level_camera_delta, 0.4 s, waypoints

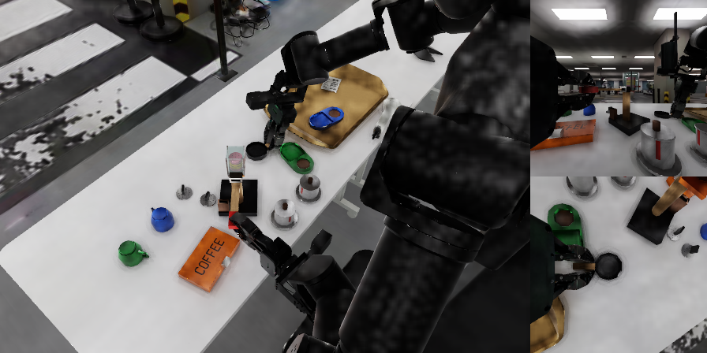R 21 900 844, -24 96 -12, -45 0 89, 16. L -68 784 475, -70 0 71, 0 100 0, 16. Camera 918, 0 79 62, 100 0 0

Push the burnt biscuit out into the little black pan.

R500483497500500500484 L500501511502501501498
